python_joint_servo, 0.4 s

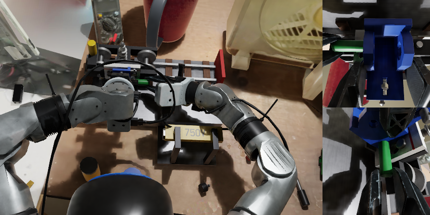R joints -71 -56 71 25 33 -25 29, 395 -50 79, 45 81 -38, 72 -8 69, 14. L joints -107 40 -83 3 36 -17 -70, 385 14 103, 71 -2 -71, 3 100 0, 39. Camera -3 -2 716, 46 -10 -88, -5 -99 9
right.servo_j([-1.237, -0.975, 1.234, 0.444, 0.574, -0.445, 0.510])
right.gripper.move(0.014)
left.servo_j([-1.864, 0.701, -1.454, 0.051, 0.622, -0.297, -1.230])
left.gripper.move(0.039)

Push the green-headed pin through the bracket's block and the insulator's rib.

right.servo_j([-1.244, -0.952, 1.230, 0.481, 0.581, -0.465, 0.530])
right.gripper.move(0.000)
left.servo_j([-1.864, 0.701, -1.454, 0.053, 0.622, -0.296, -1.232])
left.gripper.move(0.000)
